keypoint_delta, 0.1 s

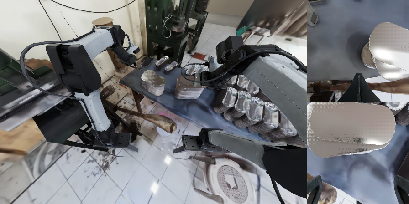R 270 345 339, 5 89 46, 99 0 -10, 98. L -138 365 546, 36 87 33, 80 -11 -59, 0. Camera 545, -2 83 55, 100 2 0

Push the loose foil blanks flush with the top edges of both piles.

R493510498504497507503497502 L515508526516493495519494498
